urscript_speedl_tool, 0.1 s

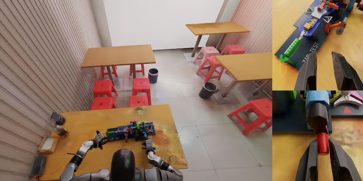R 59 1057 341, -13 53 84, 99 1 14, 13. L -251 920 324, 62 61 48, 62 -1 -79, 19. Camera 1085, -2 74 67, 100 3 0

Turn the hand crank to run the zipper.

speedl(in_tool([0.017, -0.022, -0.003, -0.06, 0.05, 0.01]), a=5) # right
rq_move(255) # right
speedl(in_tool([0.000, 0.000, 0.000, 0.00, 0.00, 0.00]), a=5) # left
rq_move(195) # left
